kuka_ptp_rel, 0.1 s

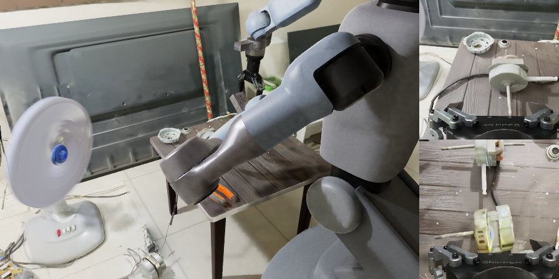R joints -128 -68 60 69 69 -20 -48, 575 -205 572, 0 10 -100, 99 -16 -2, 103. L joints 20 -53 47 -114 -87 15 -71, 484 48 526, 70 -9 -70, -12 -99 1, 103. Camera -285 779 1196, 63 -57 -53, -67 -74 0

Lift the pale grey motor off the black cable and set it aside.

L: PTP_REL {A1 0.64, A2 -1.60, A3 -0.32, A4 1.48, A5 3.12, A6 -0.22, A7 0.79}
L: GRIP(103.4)
